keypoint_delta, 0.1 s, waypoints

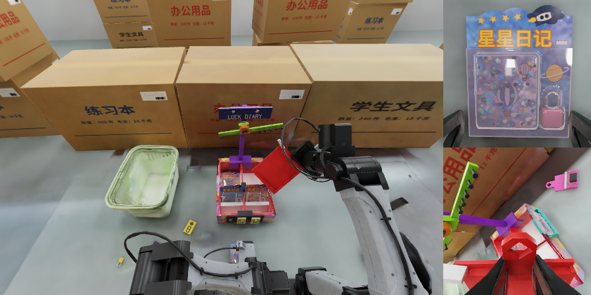R 239 477 397, -11 68 73, 68 58 -44, 26. L 65 799 135, -2 94 35, 100 1 1, 96. Camera 822, -2 73 68, 100 2 0

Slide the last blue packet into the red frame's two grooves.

R500500500508506496492493506 L503503502509498496500503497
